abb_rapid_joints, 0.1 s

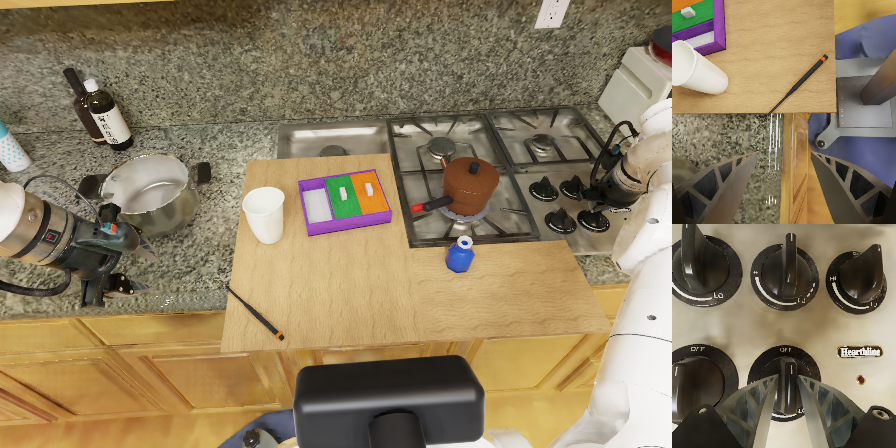R joints 17 -57 -98 -27 127 42 44, 568 -566 36, 31 -14 -94, 1 -99 15, 19. L joints -108 -39 105 -107 -58 -1 -71, 340 314 208, 24 -34 -91, -97 -4 -24, 43. Camera -21 27 722, 65 -1 -76, -4 -100 -3
T_ROB_R: MoveAbsJ [17.2,-56.7,-97.8,-27.3,126.6,41.6,43.5], vmax, fine, tool0;
T_ROB_R: g_MoveTo 18.6;
T_ROB_L: MoveAbsJ [-108.2,-39.5,105.0,-107.2,-58.1,-1.5,-71.0], vmax, fine, tool0;
T_ROB_L: g_MoveTo 43.3;

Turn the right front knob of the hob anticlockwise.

T_ROB_R: MoveAbsJ [17.3,-56.6,-98.2,-27.7,127.1,41.3,43.3], vmax, fine, tool0;
T_ROB_R: g_MoveTo 9.7;
T_ROB_L: g_MoveTo 43.6;
